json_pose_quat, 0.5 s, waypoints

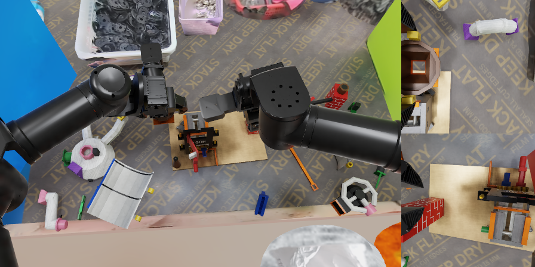R 515 -132 167, 16 -8 -98, 96 24 14, 26. L 564 109 115, 25 4 -97, 14 -99 0, 89. Camera 146 3 873, 42 0 -91, 0 -100 0
{"right": {"position": [0.515, -0.132, 0.167], "rotation": [0.089, 0.618, 0.781, 0.018], "gripper": 0.026}, "left": {"position": [0.564, 0.109, 0.115], "rotation": [0.010, -0.989, -0.067, -0.129], "gripper": 0.089}}

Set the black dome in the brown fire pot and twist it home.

{"right": {"position": [0.468, -0.220, 0.172], "rotation": [0.136, 0.579, 0.803, -0.029], "gripper": 0.027}, "left": {"position": [0.606, 0.038, 0.130], "rotation": [0.009, -0.989, -0.064, -0.131], "gripper": 0.048}}
